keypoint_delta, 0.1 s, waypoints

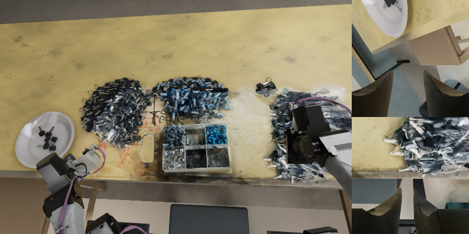R 277 769 234, 1 94 33, 100 0 -5, 16. L -493 762 202, -50 69 52, 46 72 -51, 42. Camera 904, -10 88 46, 99 12 0

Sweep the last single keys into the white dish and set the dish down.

R500500500506501499497500499 L502505498512510493504508500
